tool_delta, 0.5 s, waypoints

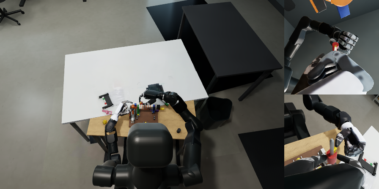R -3 1026 564, -62 66 -43, -76 -37 53, 19, tips -22 108 163, -23 148 180, -27 98 112, -47 103 114, -64 103 107. L -70 1068 559, 90 -42 -8, -10 -38 92, 34, tips 47 107 158, 50 165 163, 42 111 103, 62 113 95, 77 117 89. Camera 1272, 0 85 52, 100 0 0

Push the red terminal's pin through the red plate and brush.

R500500500500500500481t500500500i500500500m500500500 L509512546498488501505t500501500i500500500
